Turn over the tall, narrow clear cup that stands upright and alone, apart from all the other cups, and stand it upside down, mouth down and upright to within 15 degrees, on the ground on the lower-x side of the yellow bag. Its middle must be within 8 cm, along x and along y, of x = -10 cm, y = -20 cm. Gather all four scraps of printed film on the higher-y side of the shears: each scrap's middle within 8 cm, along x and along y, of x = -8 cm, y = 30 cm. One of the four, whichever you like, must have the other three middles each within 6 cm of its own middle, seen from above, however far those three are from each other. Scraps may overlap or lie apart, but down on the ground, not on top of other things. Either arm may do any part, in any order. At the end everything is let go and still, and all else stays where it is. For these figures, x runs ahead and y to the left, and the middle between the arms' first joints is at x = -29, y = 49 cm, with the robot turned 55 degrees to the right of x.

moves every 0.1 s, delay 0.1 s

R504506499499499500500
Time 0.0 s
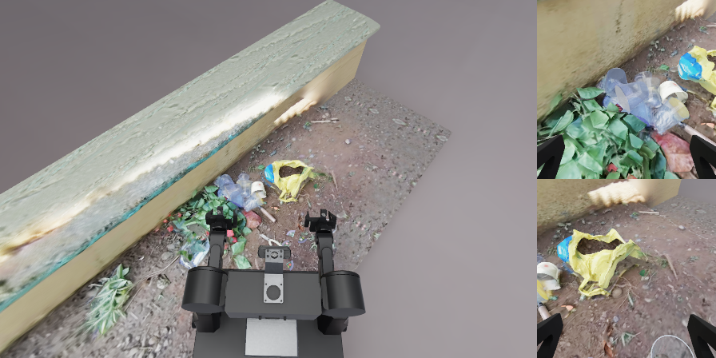C558 R564819404501537593600499500099e574815283 L449819406501538592600504497099e435815286

R508512498
R516523495498497499500
R524535491496496499500
R526537489494497498500
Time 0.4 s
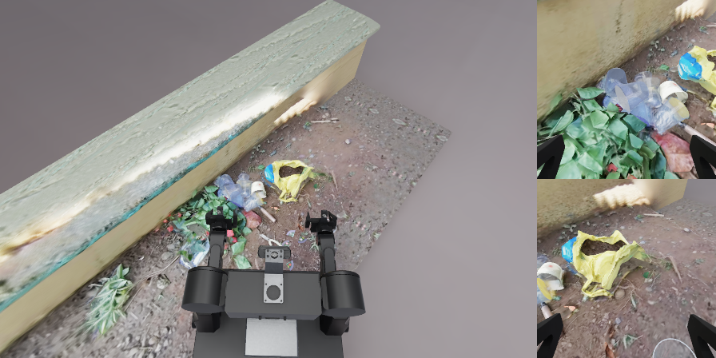C558 R566823404496535593600500505099e577814282 L449819406501538592600504497099e435815286

R525537490494497498500
R522535491496496499500
R527539489495496499500
R528541487494496499500
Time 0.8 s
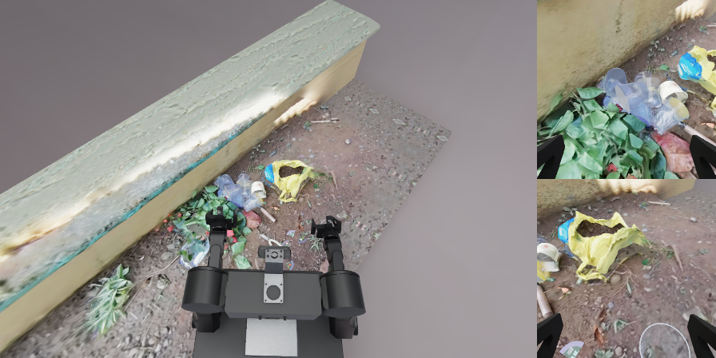C558 R572833401490538592599499511099e584811280 L449819406501538592600504497099e435815286

R528540488494497498500
R527539489495497499500
R527539489495497499500
R528540489494497498500
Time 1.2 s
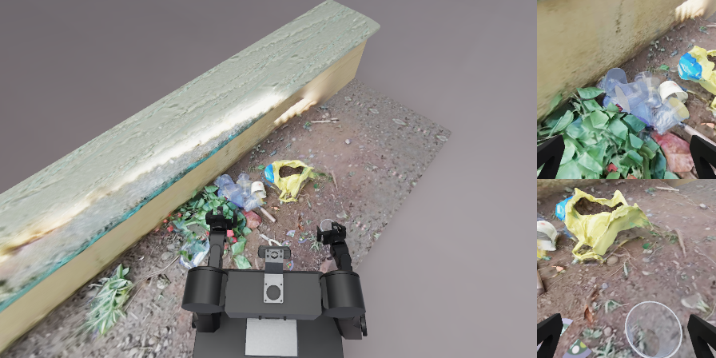C558 R581848397484542589598499518099e593808280 L449819406501538592600504497099e435815286

R527538491494496499500
R522537493495496499500
R519531500497497499500
R514524503497497499500
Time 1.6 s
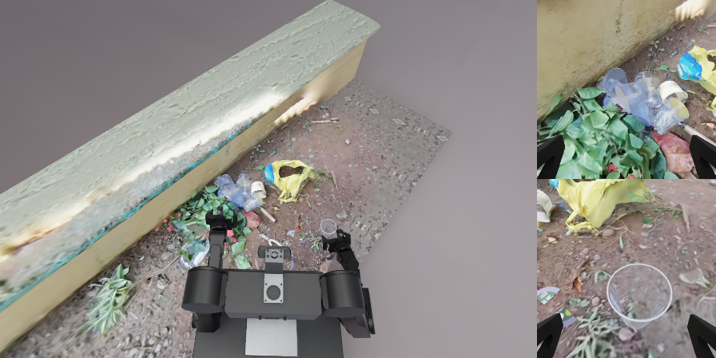C558 R588862393479546586597500524099e598805282 L449819406501538592600504497099e435815286

R513520502497498498500
R513515501
R509512502498499499500
R507510504
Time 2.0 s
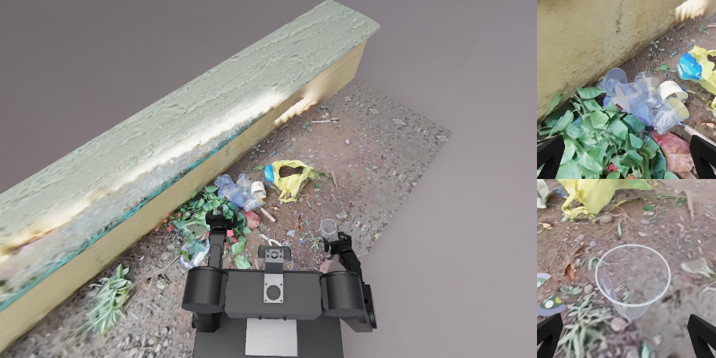C558 R590869392477549584597501526099e600805286 L449819406501538592600504497099e435815286

R507507506500498499500
R507506506
R508507505
R506506505499499498500
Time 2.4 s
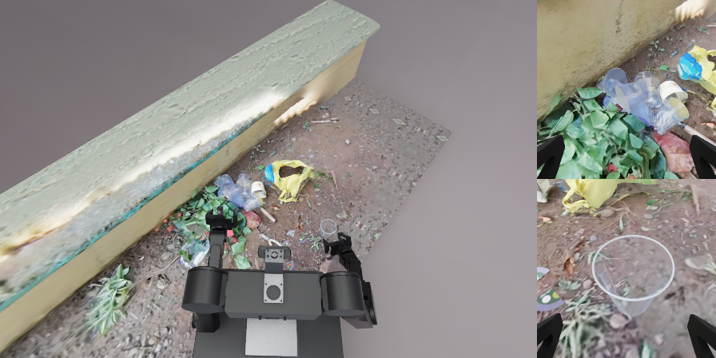C558 R591872393476549584596501527099e601804289 L449819406501538592600504497099e435815286

R505505505
R505501505
R506499504
R505498504
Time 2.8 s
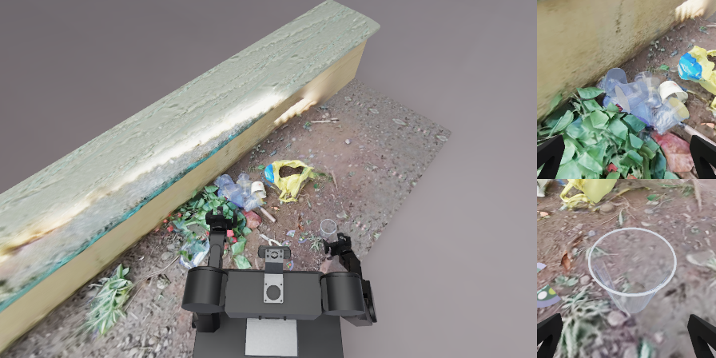C558 R591874393475550583596501528099e601804290 L449819406501538592600504497099e435815286

R505497505
R505497504
R504497504
R502499502
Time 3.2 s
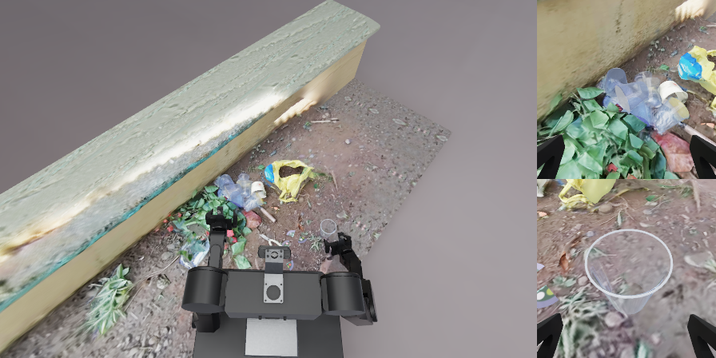C558 R592873393476550583596500528099e601804291 L449819406501538592600504497099e435815286

hold
hold
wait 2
R498504507
R496507513
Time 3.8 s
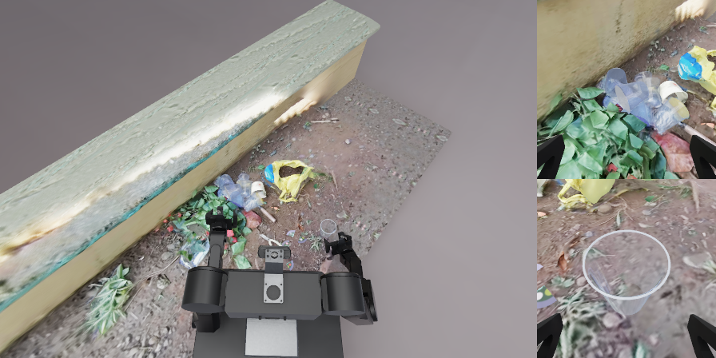C558 R592874394476550583596499529099e601804294 L449819406501538592600504497099e435815286

R492512521
R488515522
R484518518498501503500
R483517513498500503500
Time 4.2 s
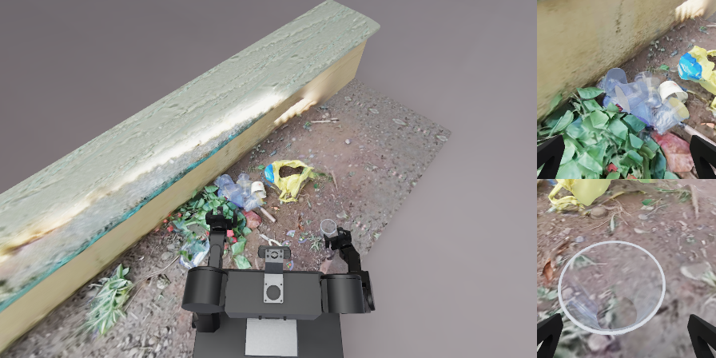C558 R592877403476549584596498529099e600804303 L449819406501538592600504497099e435815286

R488514507
R490512506
R489510506
R486509506
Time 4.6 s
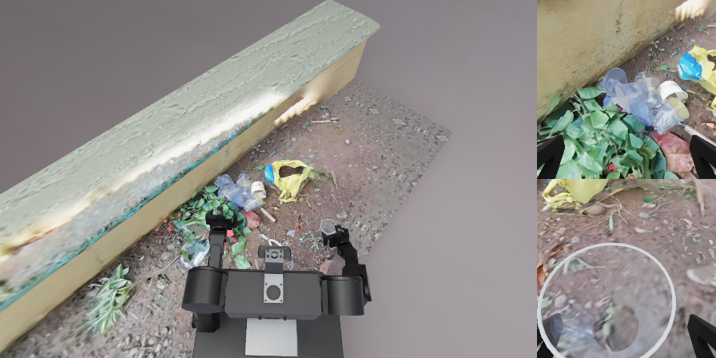C558 R591880406476550583596499529099e599803310 L449819406501538592600504497099e435815286

R486508506
R487508505
R487508505
R487507506
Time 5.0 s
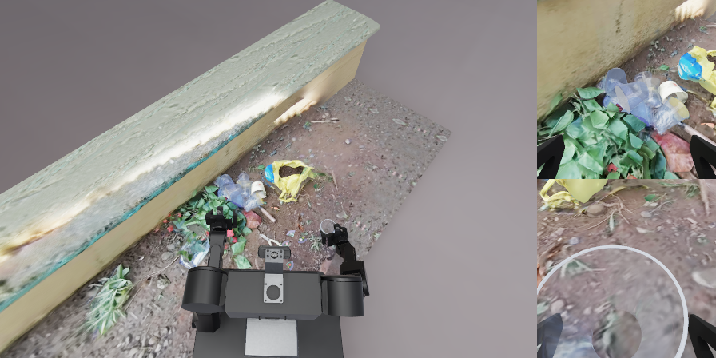C558 R590882409475550583596499529099e597803315 L449819406501538592600504497099e435815286

R487505504499500501495
R489504501499500501495
R489503499500500502490
R489503499500500502490
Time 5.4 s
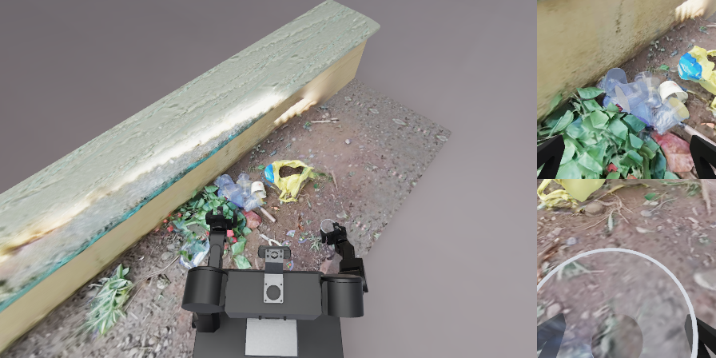C558 R590883410476551583596499528091e597802317 L449819406501538592600504497099e435815286

R489503499500500502490
R489503499500500502490
R491502499500500501490
R496502499500500501490
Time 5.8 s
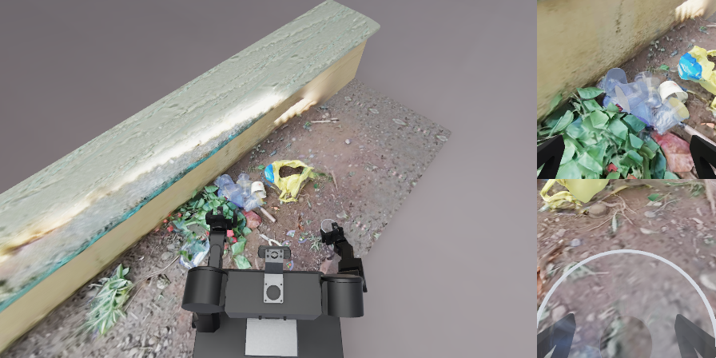C558 R587883410475550583596500529077e596803317 L449819406501538592600504497099e435815286

R499501498500500501490
R500502498500500500490
R499501499500500500495
R499501499499500500495
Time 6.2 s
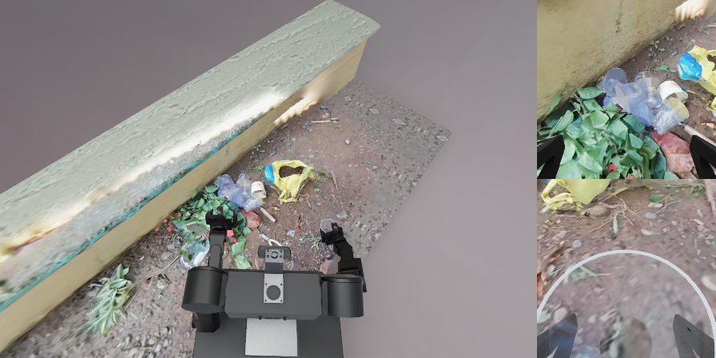C558 R587883410475550583596500529076e596803317 L449819406501538592600504497099e435815286

R499501499500500500495
R499500500500500500505
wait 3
R500498500498499498500
R500497500496498497500
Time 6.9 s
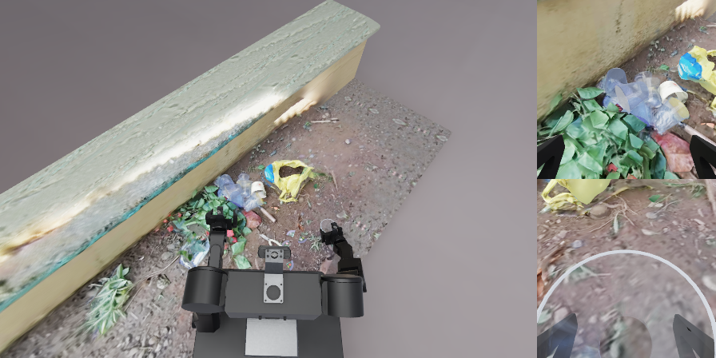C558 R587883411475552582596500529076e595803317 L449819406501538592600504497099e435815286

R501494498491497494500
R504491496487496491500
R503489493488494490500
R508488493488495489500
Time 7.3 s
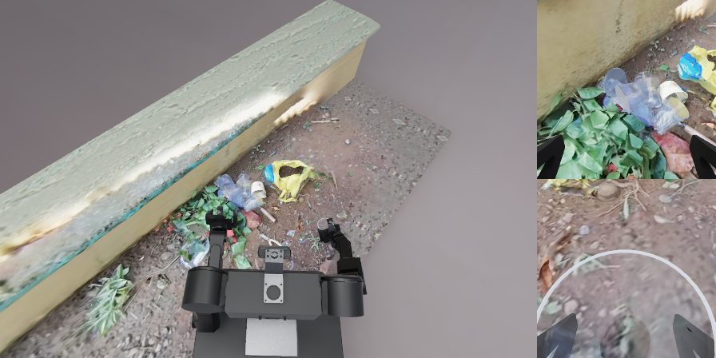C558 R584882410477569569593497535076e596803315 L449819406501538592600504497099e435815286

R506491491487495489500
R499493490488494490500
R495499485487494490500
R493503481486494489500
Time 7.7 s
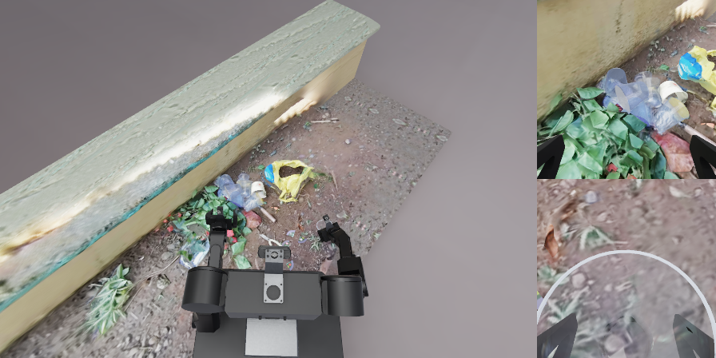C558 R583881405484585550590492543076e596804313 L449819406501538592600504497099e435815286

R490505481486493490500
R485505481486493490500
R483505483486493490500
R482502486487493491500
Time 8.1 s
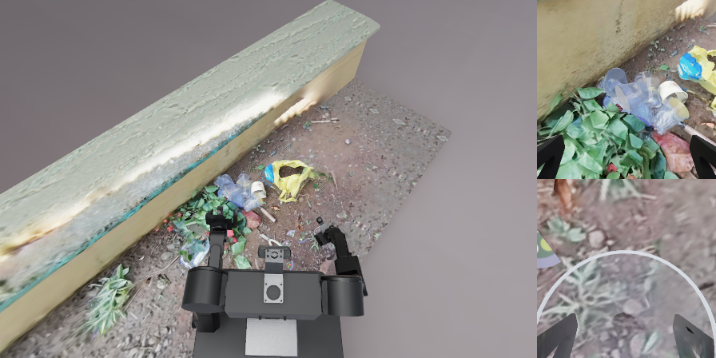C558 R579884396494596527585490552076e595804314 L449819406501538592600504497099e435815286

R485503486486493491500
R486502489486493491500
R486501493487494490500
R488503492486494490500
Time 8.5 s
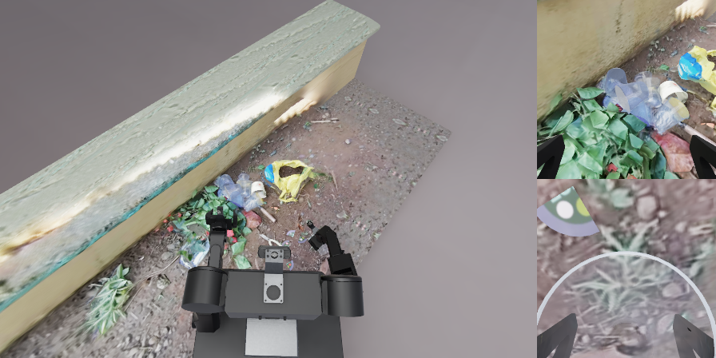C558 R573886389507600505578492562076e590805319 L449819406501538592600504497099e435815286

R491506493485494491500
R496507497485494490500
R500508501485495489500
R501510501485495490500
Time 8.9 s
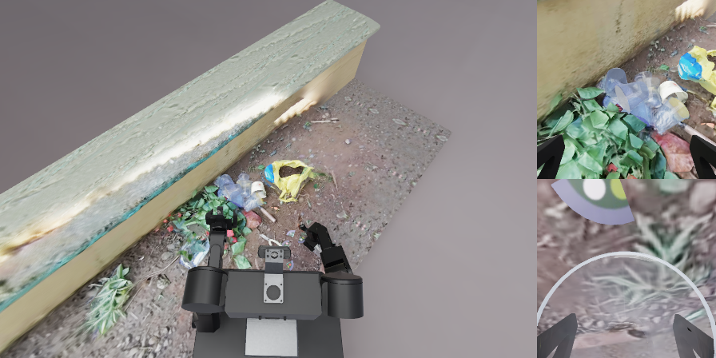C558 R570889386520597484572496569076e583803329 L449819406501538592600504497099e435815286

R502509499488496492500
R505506498490498493500
R507504497494499496521
R506501499498500498521
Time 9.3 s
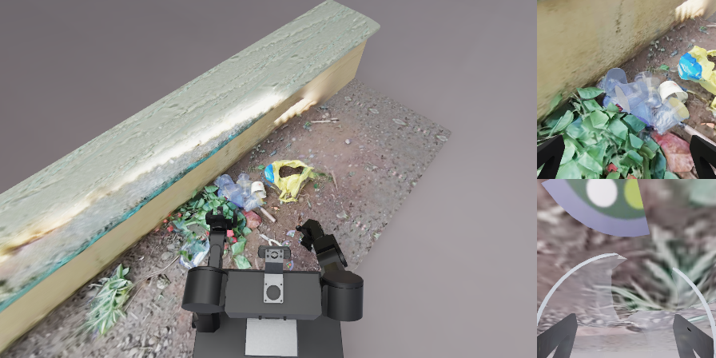C558 R570892385528592472569501572082e577799341 L449819406501538592600504497099e435815286

R506499500500500499514
R504499502
R505499501
R505499501
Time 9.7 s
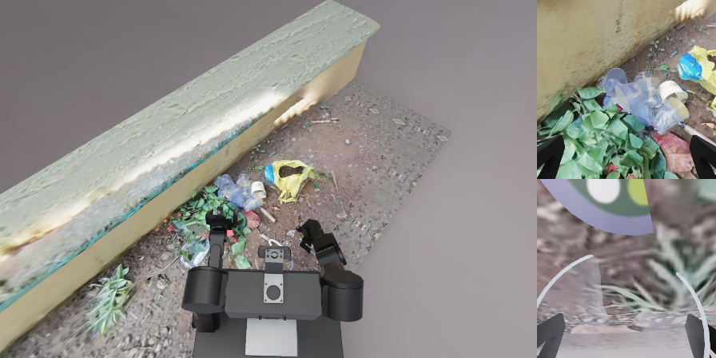C558 R570892385529592472569501573096e577799341 L449819406501538592600504497099e435815286

R505499502
R505500500503500502500
R505500500506500505500
R508501497508501508500
R510505489507501509500
R510504491510501512500
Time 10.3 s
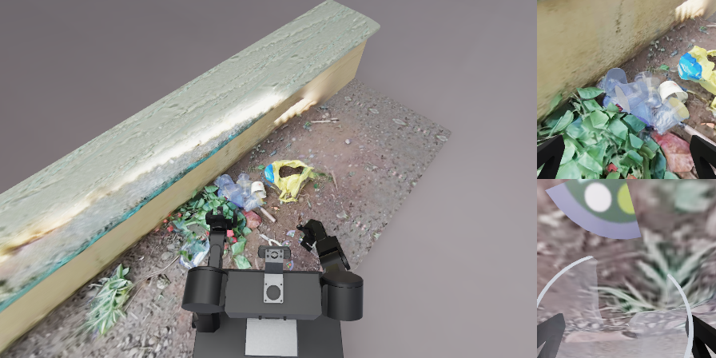C558 R570892386520596482568500573096e582801334 L449819406501538592600504497099e435815286

R508501495513501514500
R511500494513501513500
R511501492512501514500
R510501492512501514500
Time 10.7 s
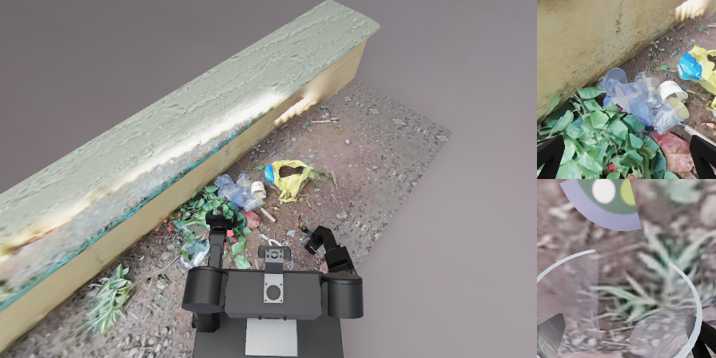C558 R571892385499600501568500573096e591803323 L449819406501538592600504497099e435815286

R511500492512501513500
R511501490512501513500
R512502490512501514500
R513502489511501513500
